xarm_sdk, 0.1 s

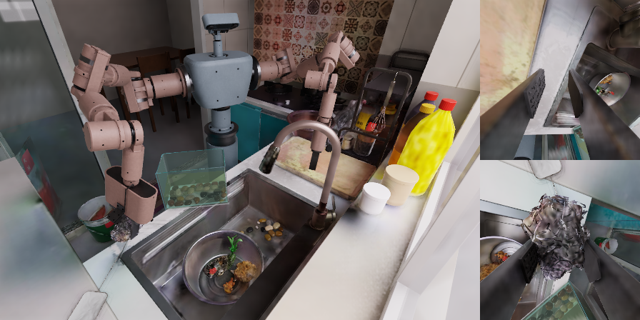R 525 -532 134, -10 -27 -96, -81 -54 24, 45. L 521 176 127, 11 -16 -98, 64 -74 19, 30. Camera 1101 -463 706, -73 38 -56, 46 89 0
right.set_servo_cartesian([525.1, -532.4, 134.4, 166.1, -9.5, -54.2])
right.set_gripper_position(466)
left.set_servo_cartesian([521.2, 175.7, 127.2, 169.1, 1.1, 40.5])
left.set_gripper_position(307)

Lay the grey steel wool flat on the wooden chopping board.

right.set_servo_cartesian([534.5, -503.4, 125.6, 166.1, -8.8, -46.7])
right.set_gripper_position(411)
left.set_servo_cartesian([521.0, 175.6, 127.0, 169.1, 1.2, 40.4])
left.set_gripper_position(302)
